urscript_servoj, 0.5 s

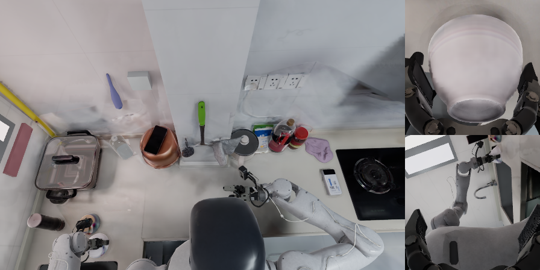R joints -19 -14 6 -122 76 6 39, 300 -62 281, 3 98 -21, -26 -19 -95, 120. L joints 154 -34 -138 -102 15 -5 -65, 130 577 49, 1 -1 -100, 21 -98 1, 106. Camera 76 33 1307, 46 -1 -89, -4 -100 -1
servoj([-0.3270, -0.2455, 0.1030, -2.1225, 1.3297, 0.1074, 0.6829]) # right
rq_move(2) # right
servoj([2.6869, -0.5940, -2.4081, -1.7825, 0.2670, -0.0804, -1.1418]) # left
rq_move(31) # left

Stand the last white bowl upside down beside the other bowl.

rq_move(0) # right
servoj([2.6614, -0.5696, -2.3340, -1.7451, 0.2823, -0.0716, -1.0854]) # left
rq_move(117) # left
